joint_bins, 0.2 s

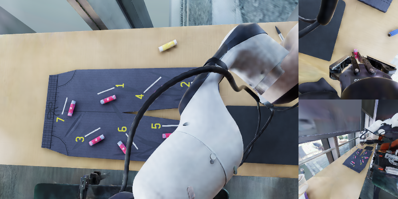R joints -15 73 -31 -52 35 120 26, 676 -403 16, 2 -1 -100, 93 36 2, 13. Camera 454 -191 850, 17 18 -97, 5 -98 -17

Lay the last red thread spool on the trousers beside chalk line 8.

129 124 127 126 127 126 128 1
